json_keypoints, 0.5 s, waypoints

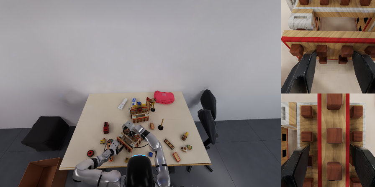R 358 81 94, 28 41 -87, 81 -59 -2, 53. L 266 152 66, 70 -51 -50, -59 -81 0, 45. Camera -61 -8 1004, 70 1 -72, 2 -100 1
{"right": {"points": [324.3, 31.6, 198.4, 328.9, 102.4, 95.1, 387.3, 59.4, 93.7]}, "left": {"points": [181.6, 213.5, 125.6, 246.6, 126.0, 65.6, 285.0, 178.9, 65.8]}}

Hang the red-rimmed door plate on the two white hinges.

{"right": {"points": [326.5, 32.4, 203.1, 333.0, 101.8, 98.7, 391.8, 57.3, 98.9]}, "left": {"points": [182.6, 210.4, 123.8, 262.1, 142.1, 64.5, 273.8, 158.4, 64.8]}}
